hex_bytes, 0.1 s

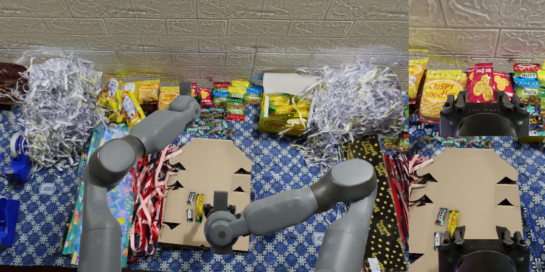R 30 1154 285, 2 90 44, 100 0 -5, 61. L -79 1170 739, 2 76 65, 100 0 -2, 53. Camera 1262, -2 90 43, 100 2 0

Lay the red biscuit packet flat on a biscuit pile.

79A7397F98007E17EF7447D980789C7FB7F98047FA
